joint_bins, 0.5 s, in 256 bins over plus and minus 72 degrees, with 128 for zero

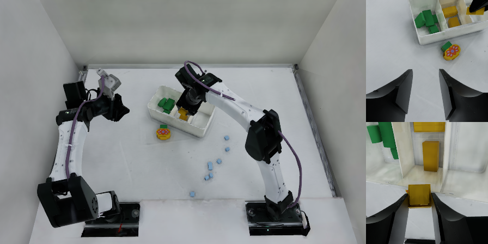R joints 40 124 118 -59 8 69, 386 31 141, 40 15 -90, -44 -83 -34, 31. L joints 11 73 63 -32 45 28, 343 263 230, 65 -60 -46, -65 -76 8, 41. Camera -173 42 969, 52 -1 -86, -1 -100 0

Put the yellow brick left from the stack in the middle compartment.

128 132 118 143 128 128 0 128 129 128 129 130 127 108
